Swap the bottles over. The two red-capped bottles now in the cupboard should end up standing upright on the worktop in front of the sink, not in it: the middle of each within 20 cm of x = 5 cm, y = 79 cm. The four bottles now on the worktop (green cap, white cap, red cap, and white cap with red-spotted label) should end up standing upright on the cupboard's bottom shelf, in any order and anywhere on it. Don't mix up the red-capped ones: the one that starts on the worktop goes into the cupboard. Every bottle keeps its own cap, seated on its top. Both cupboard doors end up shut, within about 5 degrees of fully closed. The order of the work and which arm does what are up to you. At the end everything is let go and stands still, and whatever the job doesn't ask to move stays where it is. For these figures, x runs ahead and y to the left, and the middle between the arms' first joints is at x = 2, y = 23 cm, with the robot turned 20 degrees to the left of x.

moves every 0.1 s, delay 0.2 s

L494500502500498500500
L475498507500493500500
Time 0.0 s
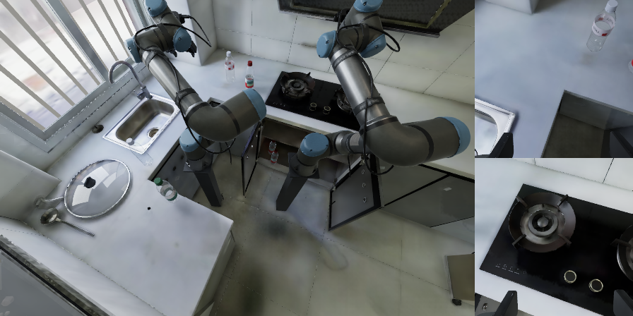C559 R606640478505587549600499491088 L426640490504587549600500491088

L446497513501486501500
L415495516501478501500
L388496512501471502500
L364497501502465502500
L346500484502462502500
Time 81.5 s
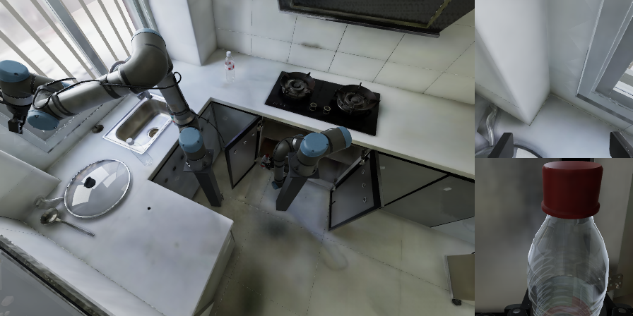C559 R545883473424532557561505579056 L258652389436576493490500599088

R449502470499481497490
R441502460499477496490
R436502450499474496490
R434501438499471496490
R436502428499469495490
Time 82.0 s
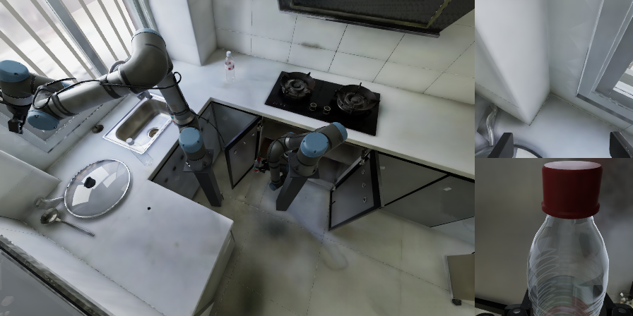C559 R524884461413536534537504593056 L258652389436576493490500599088

R441501418500467495490
R448501410501465495490
R457500404501465496490
R467500401501465496490
R478500401501466495490
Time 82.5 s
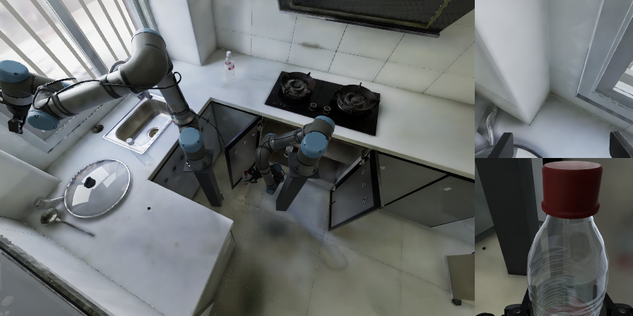C559 R498885425411543487487503599056 L258652389436576493490500599088

R488499403502467496490
R497499408502469496490
R505499415502471497490
R511498426501474497490
R514498437501477498490
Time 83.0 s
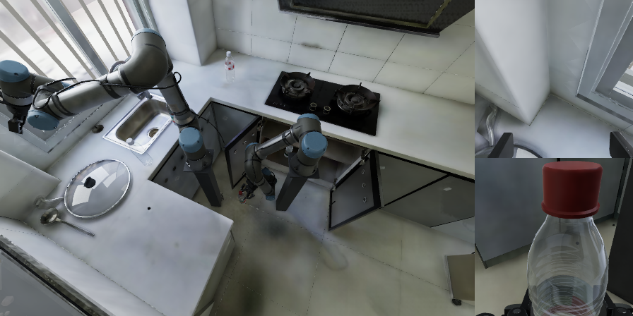C559 R490885380432549446439503579056 L258652389436576493490500599088

R514498449501482498490
R512499462501486499490
R508499477501492499490
R503499490500496500490
R500500497
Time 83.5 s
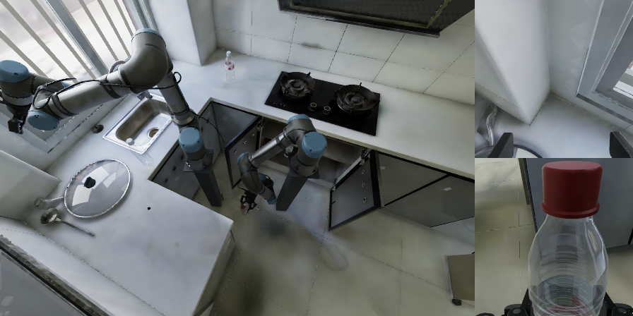C559 R496884356453552429418505557056 L258652389436576493490500599088

R499500499
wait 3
R498498500
R490490499
R477479498
R465466496
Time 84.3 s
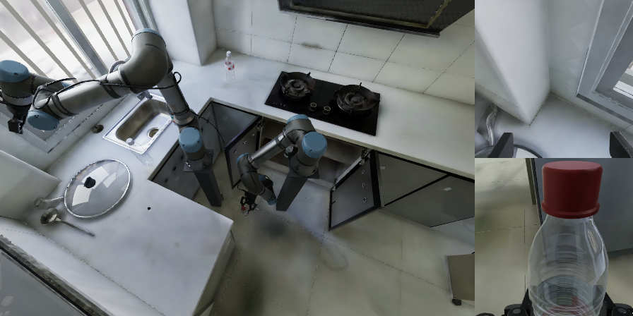C559 R496884354455552428417505555056 L258652389436576493490500599088

R456454496
R451442497
R448431499
R450420501
R454410503
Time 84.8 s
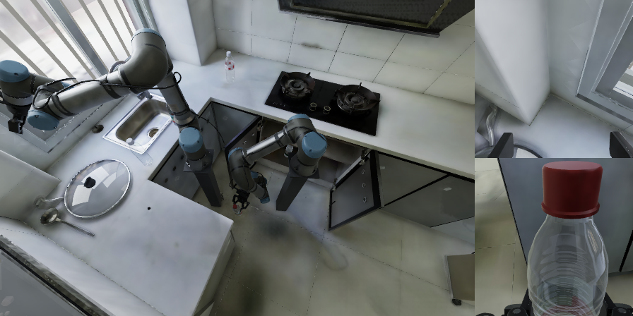C559 R479865353455553428417505555056 L258652389436576493490500599088

R460402505
R468397508500501501490
R478393510
R489393512
R499395513
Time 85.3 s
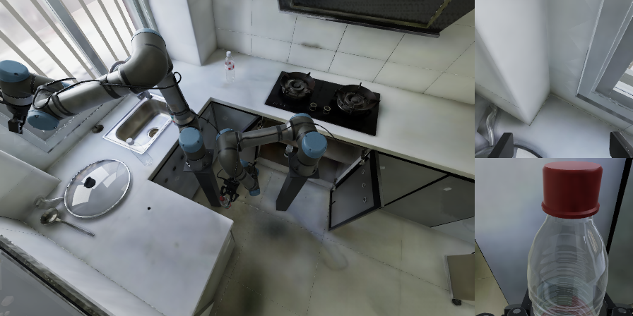C559 R461822355454552428417504556056 L258652389436576493490500599088

R509400513
R517407513499501500490
R523416512
R526428511
R527439509
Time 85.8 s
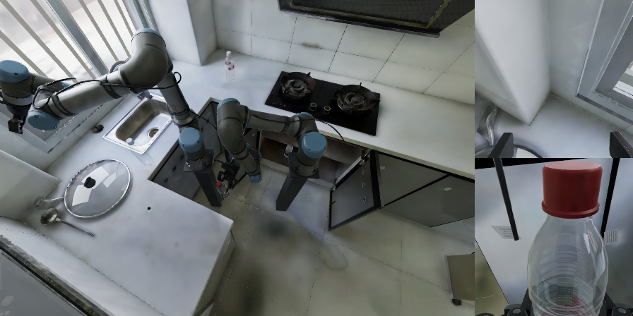C559 R464776361454552428418505556056 L258652389436576493490500599088

R524452507
R520465505
R513479503
R506491502
R501497501
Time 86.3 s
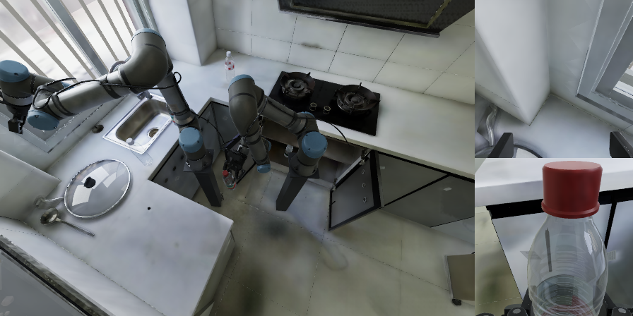C559 R475753364454552428418505557056 L258652389436576493490500599088

hold
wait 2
R496494508499502501490
R488479529498508502490
R479457559498516504490
R477437588497523505490
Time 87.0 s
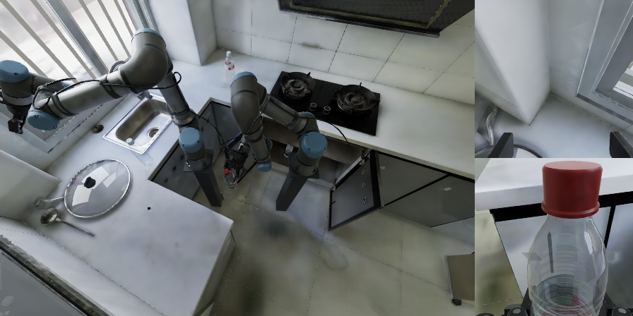C559 R475750366452551429419505558056 L258652389436576493490500599088

R486423609497527506490
R501417618497529506490
R517416614498529506490
R529424600499526506490
R532439576499520505490
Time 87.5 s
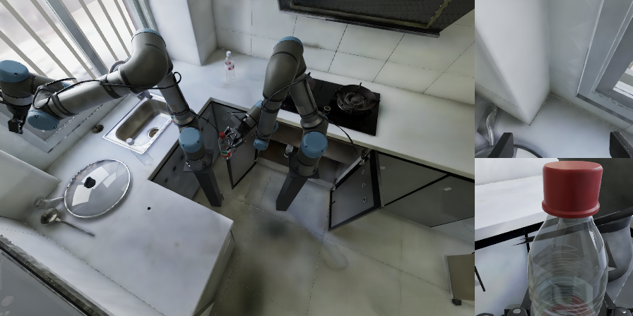C559 R470720410425544451446502584056 L258652389436576493490500599088

R525461547500513503490
R512482520500506501490
R503495505
hold
hold
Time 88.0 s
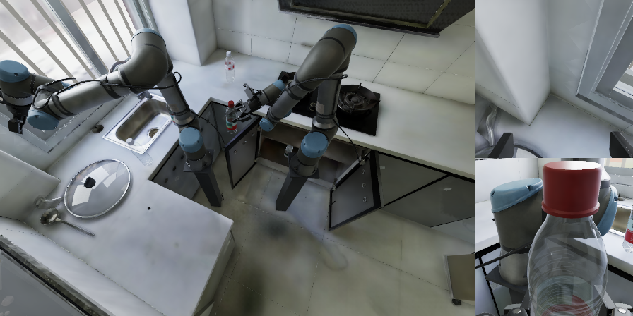C559 R480699436413539470468501595056 L258652389436576493490500599088

hold
R497500502
R487501509
R473501519
R458503528
R447504535
R437506540500499499490
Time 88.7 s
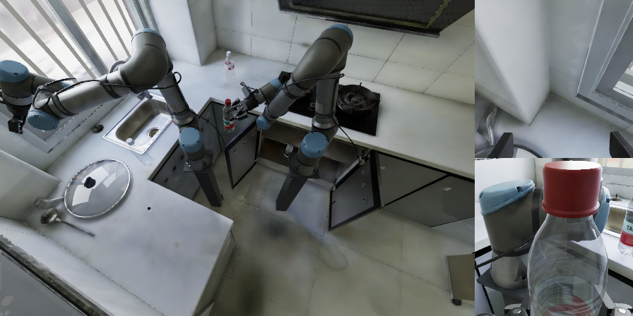C559 R474699440413539471468501595056 L258652389436576493490500599088

R430507544
R425509546501498499490
R424511547
R424512546
R426514543500499499490
